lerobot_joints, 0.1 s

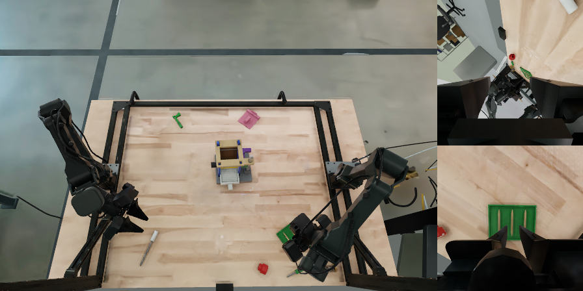R joints 55 101 61 -55 13 111, -206 -269 49, 21 14 -97, 57 -82 0, 20. L joints -60 39 19 -11 -28 -64, -182 265 163, -43 -79 -44, 74 -3 -67, 51. Camera -302 28 1027, 42 -1 -91, 0 -100 1
{"right_j1.pos": 55.2, "right_j2.pos": 101.5, "right_j3.pos": 61.5, "right_j4.pos": -55.1, "right_j5.pos": 13.5, "right_j6.pos": 111.0, "right_grip.pos": 26, "left_j1.pos": -59.6, "left_j2.pos": 38.7, "left_j3.pos": 19.0, "left_j4.pos": -10.9, "left_j5.pos": -28.0, "left_j6.pos": -63.9, "left_grip.pos": 64}

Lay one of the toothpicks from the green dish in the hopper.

{"right_j1.pos": 55.4, "right_j2.pos": 102.2, "right_j3.pos": 61.5, "right_j4.pos": -54.8, "right_j5.pos": 13.4, "right_j6.pos": 112.1, "right_grip.pos": 25, "left_j1.pos": -59.6, "left_j2.pos": 38.7, "left_j3.pos": 19.0, "left_j4.pos": -10.9, "left_j5.pos": -28.0, "left_j6.pos": -63.9, "left_grip.pos": 65}
